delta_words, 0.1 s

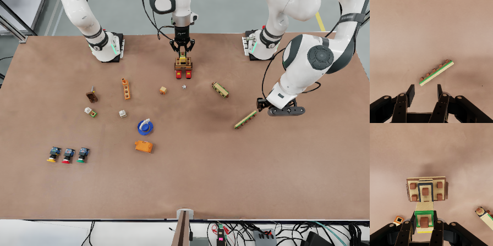R -30 777 691, 0 97 -25, 100 0 -2, 32. L 361 725 323, -1 100 0, -100 -1 -2, 46. Camera 928, -2 94 33, 100 2 0

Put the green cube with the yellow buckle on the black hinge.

R right 1 down 3 near 1 tipnear 1 close 31 L right 0 close 1
